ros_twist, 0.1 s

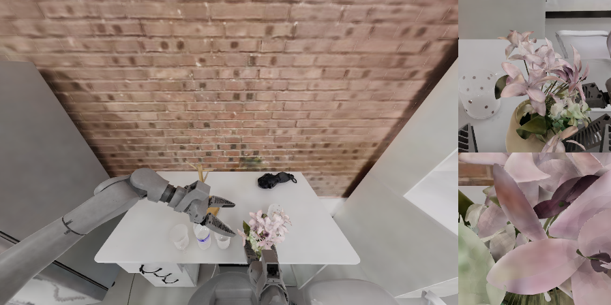R 312 -97 104, 89 -2 -45, -2 -100 0, 96. L 327 11 242, -2 -83 -56, -100 3 0, 104. Base. Camera 51 26 721, 84 -1 -54, -1 -100 0

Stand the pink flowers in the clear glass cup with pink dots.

right_twist: {linear: {x: 0.000, y: 0.000, z: 0.000}, angular: {x: 0.00, y: 0.00, z: 0.00}}
right_gripper: {position: 0.056}
left_twist: {linear: {x: -0.002, y: -0.072, z: -0.055}, angular: {x: -0.01, y: 0.07, z: 0.03}}
left_gripper: {position: 0.105}
cmd_vel: {linear: {x: 0.000, y: 0.000}, angular: {z: 0.00}}
